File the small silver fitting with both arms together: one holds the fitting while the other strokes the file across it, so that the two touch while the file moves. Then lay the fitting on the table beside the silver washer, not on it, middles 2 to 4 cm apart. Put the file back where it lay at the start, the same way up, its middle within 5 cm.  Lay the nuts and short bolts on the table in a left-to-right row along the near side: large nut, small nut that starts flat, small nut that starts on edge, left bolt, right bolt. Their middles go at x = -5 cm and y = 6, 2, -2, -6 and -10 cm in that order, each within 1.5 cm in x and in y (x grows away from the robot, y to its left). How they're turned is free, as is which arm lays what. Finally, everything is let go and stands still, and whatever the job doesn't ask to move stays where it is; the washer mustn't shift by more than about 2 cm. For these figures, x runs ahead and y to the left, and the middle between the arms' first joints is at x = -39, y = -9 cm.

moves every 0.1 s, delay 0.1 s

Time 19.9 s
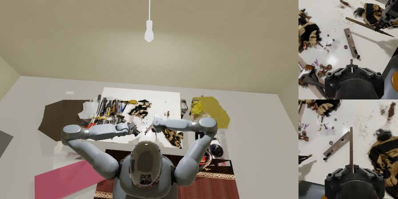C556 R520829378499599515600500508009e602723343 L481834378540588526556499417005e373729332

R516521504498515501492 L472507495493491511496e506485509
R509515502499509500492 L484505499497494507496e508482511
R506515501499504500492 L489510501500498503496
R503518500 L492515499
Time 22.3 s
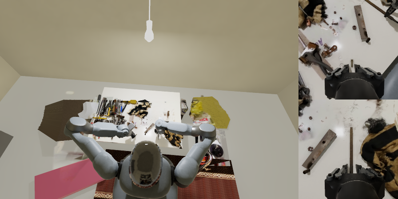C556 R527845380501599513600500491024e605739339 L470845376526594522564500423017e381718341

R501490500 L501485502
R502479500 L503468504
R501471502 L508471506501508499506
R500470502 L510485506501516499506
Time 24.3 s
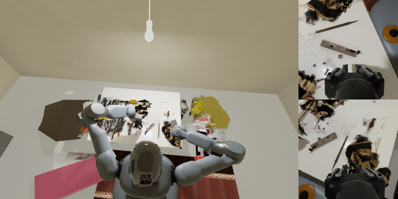C556 R546818373485593535595503532024e631726300 L486836388531594486459500409023e411701359

R518494490506491501500 L512500510500518500500
R516495491505492501500 L510501510500516500500
R509497493503495501500 L507502507500511500500
R508498496502497501500 L507503506500507500500
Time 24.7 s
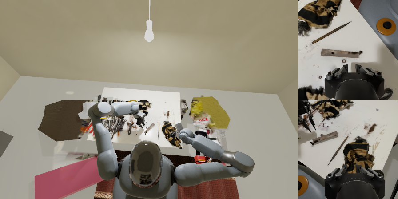C556 R553816371479589540590501544024e635725284 L490836392527594479438500421023e419704363

R505498497502496501500 L506504505500506500500e506510504
R506498497502497500500 L507504504500506499500e505511504
R505497498 L507503503500505499500
R503498498501498500500 L505503503500504500500
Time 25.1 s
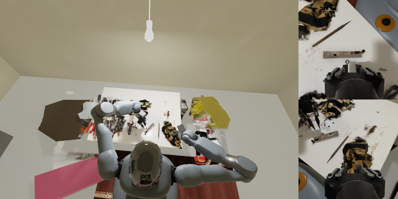C556 R555815369476588542588501548024e635724278 L492838394525594477432501427023e422707365

R503497499502497500500 L505502503500504500500
R504498499 L504503503500504500500
R504498499501498500500 L505503503500504500500
R502498499 L503502501
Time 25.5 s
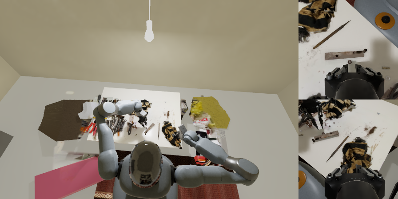C556 R556815369475587542586500551024e635723275 L494838395524594476428501431023e425709366

R502499500 Le497507501
Le495506500
hold
hold
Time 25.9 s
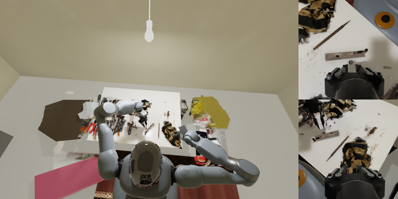C556 R557815369475587542586500552024e635723274 L495839395524594476427501432023e425710366

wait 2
L501503499500494500500
L502507498500488500500
L503509495499485500500
L503509494499485500500
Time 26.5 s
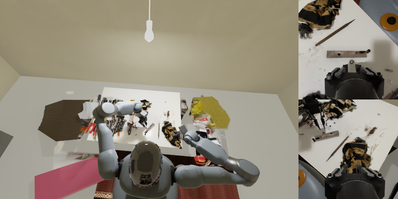C556 R557814369475587543586500552024e635723274 L495840396526594479436501424023e423711366

L504509494499486499500e485510497
L504509494499486499500e484511497
L505509494499492499500
L505508494
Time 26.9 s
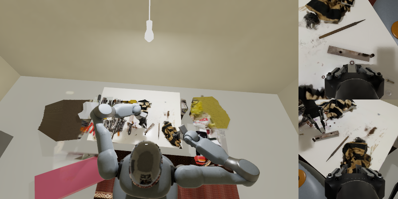C556 R557814369475587543586500552024e635723274 L496844395530594484452500412023e418714365

L504505497500500500477
L502502499500500500477
L501500500500500500486
L501500500500500500487
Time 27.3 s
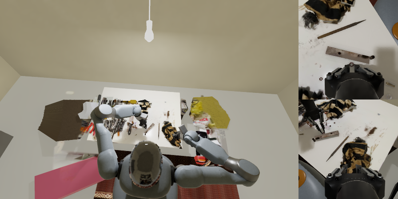C556 R557814369475587543586500552024e635723274 L496846394530594484453500412014e418715365

L501500499500500500487
L501500499500500500487
L499485501
L496470503
L497475504
L500491501e493498497
L500500496e495504499
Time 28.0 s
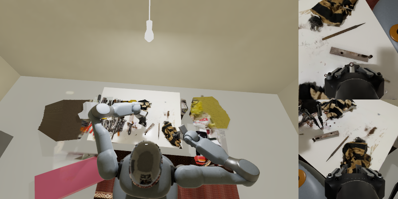C556 R557814369475587543586500552024e635723274 L495838395530594485453500412014e416711364

L501500497
L502500498
L501500498
hold
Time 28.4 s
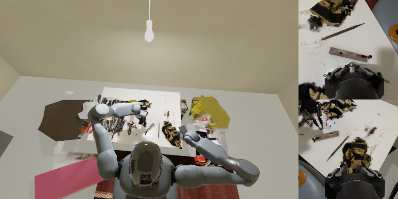C556 R557814369475587543586500552024e635723274 L495838395530594484453500412014e414712363

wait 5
L490496490
L480492481500498500490
L473494476500496500490
L474498473500496500490
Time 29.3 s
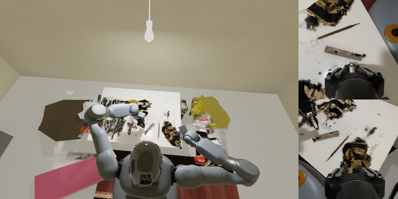C556 R557814369475587543586500552024e635723274 L490836390531594485455500411014e409710360

L474500472500495500490e464500480
L474500472500495500490e463503478
L476499472500495499490
L476499472500495499490
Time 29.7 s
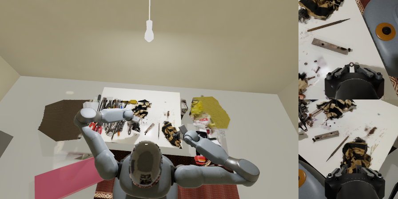C556 R557814369475587543586500552024e635723274 L479836380531594488462501408014e395709352

L475501473499495500490
L477502475499496500490
L485501483e480504482
L490507489500498500490e487508489
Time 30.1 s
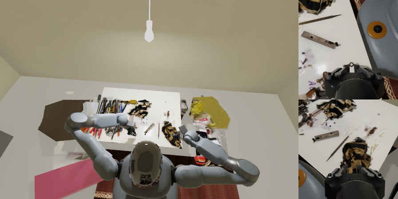C556 R557814369475587543586500552024e635723274 L470836370532594489467500406014e385709343

L494512492
L494514492
L495512493500499500490
L496509495
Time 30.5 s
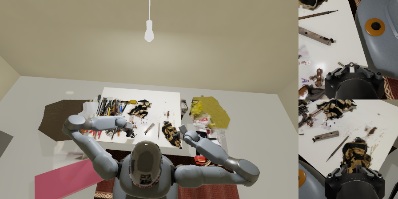C556 R557814369475587543586500552024e635723274 L467840368532594490469501405014e382712341

L497508497
L499507499
L499508500
L499508501
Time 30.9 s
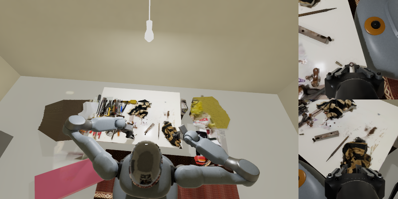C556 R557814369475587543586500552024e635723274 L467843366532594490469501405014e381713341

L499507501
L499506501
L499505501500499500514
L499503501500499500510
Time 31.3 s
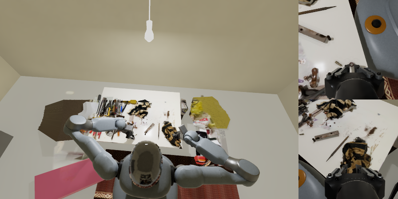C556 R557814369475587543586500552024e635723274 L467845366532594490469501405014e382714342

L499501500500500500508
hold
hold
hold
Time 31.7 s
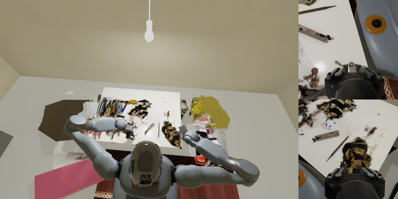C556 R557814369475587543586500552024e635723274 L467845366532594490469501405023e382714342

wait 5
L502484503
L503468506
L510472514500491499495
L514485520500483499495e496505497
L515496522500481500500e500511503
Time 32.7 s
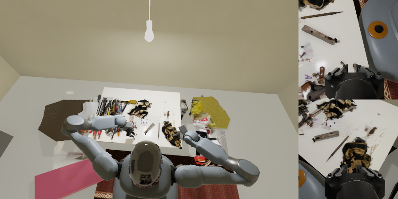C556 R557814369475587543586500552024e635723274 L469837370533594493478500402021e381711340

L517499525500481500500
L518500526501481500500
L518500527501481500500
L518500525500482500500
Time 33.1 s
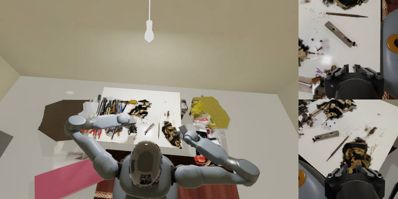C556 R557814369475587543586500552024e635723274 L475836381534594503507501400019e383715343

L518500527500482500500e517501516
L518500527500481499500e519499517
L515500527500481500500
L515500527500481501500
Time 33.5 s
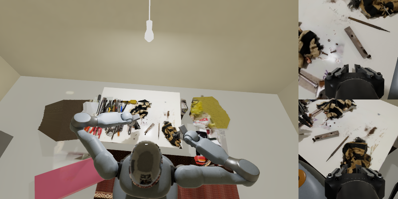C556 R557814369475587543586500552024e635723274 L482836392532594512534500406019e389717349

L518500526500481500500
L518500526500482500500e524499518
L517501526500482500500e528494519
L514499527501483501500
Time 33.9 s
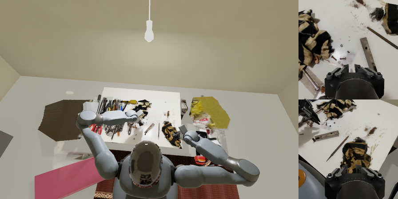C556 R557814369475587543586500552024e635723274 L489836402528594520559499419019e396720354

L511501523501485501500
L512500517500488500500
L510502512500492499500e522488510
L508504511500495499500e522483509
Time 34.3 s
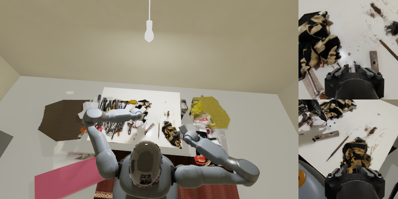C556 R557814369475587543586500552024e635723274 L493836411523594525574500433019e404720360

L502505509500497501500
L502504508500497501500
L503503506
L504503504500498500500e515489505
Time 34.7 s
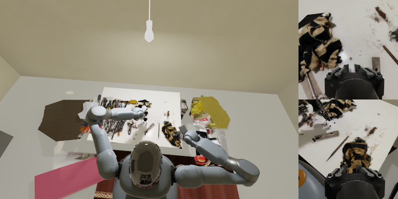C556 R557814369475587543586500552024e635723274 L495838414521594527577501437019e410716362

L504502504e516487505
L502502505500498501500
L501502505
L502502502
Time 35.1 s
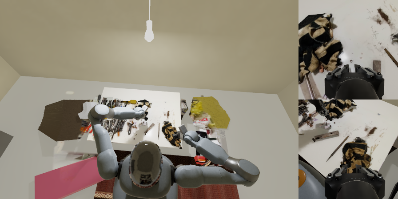C556 R557814369475587543586500552024e635723274 L496838416520594527579500439018e415713364

Le505496501
L501501498e504495501
hold
hold
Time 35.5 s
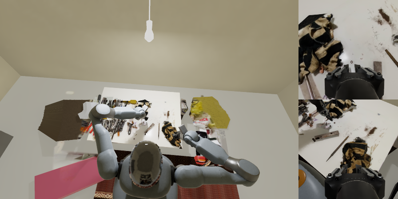C556 R557814369475587543586500552024e635723274 L496839417520594527580501439018e416713364

L502500498
L502500498
L501500498
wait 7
L503511504500506500500
L506520508500510500500
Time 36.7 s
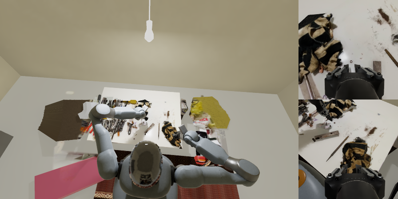C556 R557814369475587543586500552024e635723274 L497839417521594527578500438018e417713364

L501519507500507501500
L499512505
L500509504e513497503
L501507502500500500482e512495503
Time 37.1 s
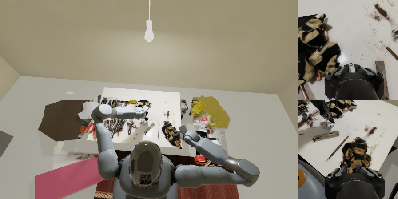C556 R557814369475587543586500552024e635723274 L498845418523594525573500432018e419716366

L498502502500500501482
L498500502500500501489
L499500502500500500493
L500500501500500500493
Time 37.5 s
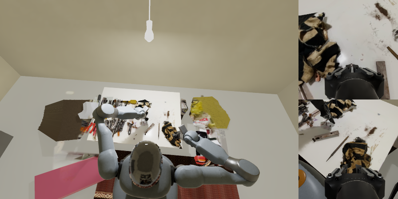C556 R557814369475587543586500552024e635723274 L499846419523594525573500432008e422714366

L499500502501500500493
L497485499
L494471496
L496477498
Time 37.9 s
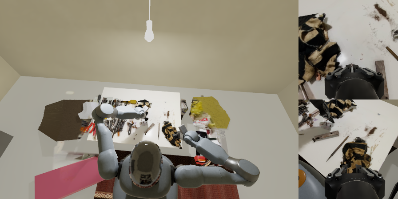C556 R557814369475587543586500552024e635723274 L498843418523594525573500432008e421713366

L500491500
hold
hold
hold
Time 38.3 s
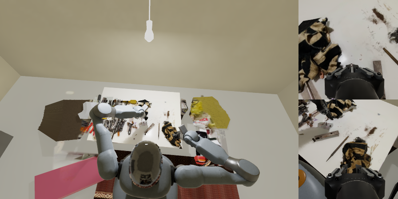C556 R557814369475587543586500552024e635723274 L497838418524594526573500431008e418709364

L495496488500499501493
L490492476500498501493
L490492469499497500493
L489496468499496500493
L489499468500496500493
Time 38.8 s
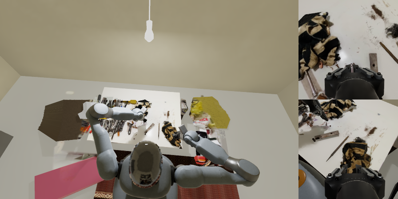C556 R557814369475587543586500552024e635723274 L494836409522594526576501435008e413707362

L489500467500496500493
L488500466499496500493
L488500467499496499493
L488500468500495499493
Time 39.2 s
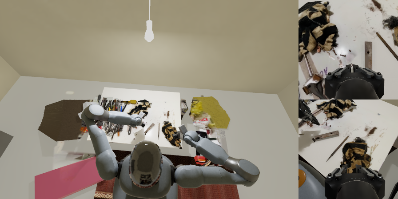C556 R557814369475587543586500552024e635723274 L489836397520594528580501440008e407705359

L488501467500495500493
L489500466499496500493
L489500466499496500493e481509491
L488500467500495500493e480512491
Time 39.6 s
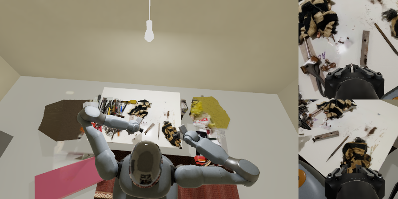C556 R557814369475587543586500552024e635723274 L484836385518594529584501446008e402706356

L491500466500496499493
L491501467499496500493
L489503469499496500493
L493503479e490509495
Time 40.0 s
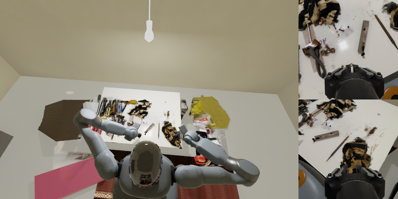C556 R557814369475587543586500552024e635723274 L479836373516594531588501452008e396710353

L495508486499498500493e494513499
L498512491
L498513492
L497512493
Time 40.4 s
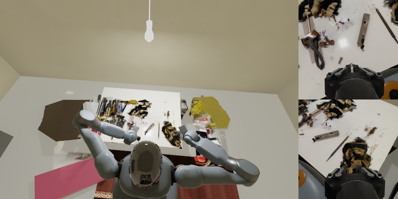C556 R557814369475587543586500552024e635723274 L478839368516594531589500454008e394713352

L498508495
L499507498
L500506500
L499507501
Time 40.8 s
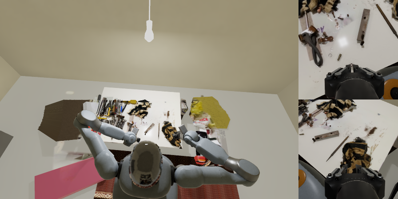C556 R557814369475587543586500552024e635723274 L477842366516594530589500454008e394716353

L500507501
L500507501
L500506501
L500504501500499500514
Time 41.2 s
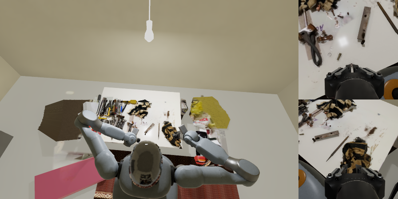C556 R557814369475587543586500552024e635723274 L477845366515594530589500454008e395717354

L500502501500499500508
L500501501501500500506
hold
hold
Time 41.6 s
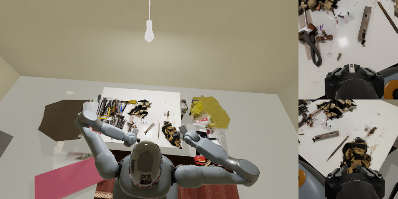C556 R557814369475587543586500552024e635723274 L477845366515594531589500455016e395717354

hold
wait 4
L501485502
L502470503
L509471516501497499500
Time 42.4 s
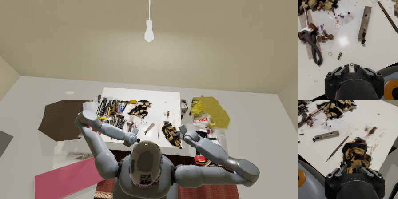C556 R557814369475587543586500552024e635723274 L477842366515594530589501455016e395716354

L513482525500495499500
L514492532501494500500e509505507
L515496536502494500500e510510509
L516499532500494500500
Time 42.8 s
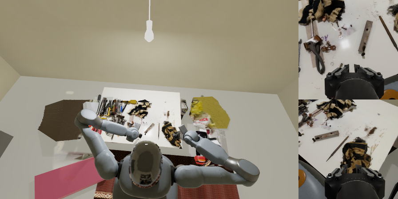C556 R557814369475587543586500552024e635723274 L481836375513594531592501461016e397713354

L515499533500494500500
L515498534501494500500
L514499533501494500500
L515499533501494499500e512512508
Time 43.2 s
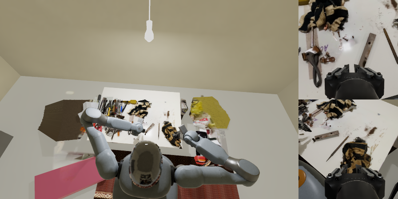C556 R557814369475587543586500552024e635723274 L487836386510594532595501468016e403716358

L514499533501494499500e511515507
L509499520500496500500
L508499518500496500500
L508500519500496500500
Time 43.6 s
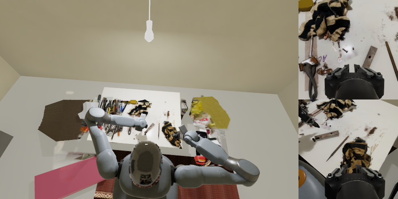C556 R557814369475587543586500552024e635723274 L491836396508594533597501475016e407719361

L509499521500496500500
L505499513e501512501
L504501510e499514500
L504504508500498499500
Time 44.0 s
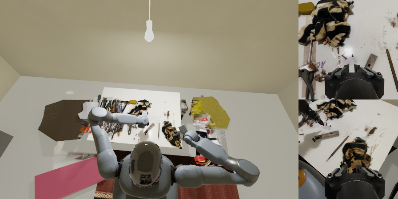C556 R557814369475587543586500552024e635723274 L494836402506594533598501478016e411722363

L505503510
L504502509
L504502508
L504501507e500510500
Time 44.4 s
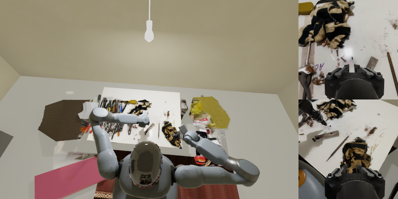C556 R557814369475587543586500552024e635723274 L495838405506594534598501480016e411725363

L504501507500499499500e500511500
L502502506
L501501506
L502500504
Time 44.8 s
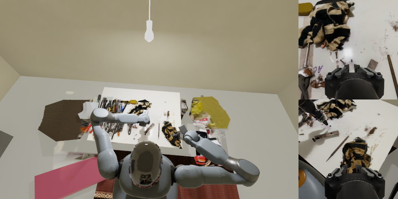C556 R557814369475587543586500552024e635723274 L496839407506594534598501481016e412727364

L502499502
L501499501
hold
hold
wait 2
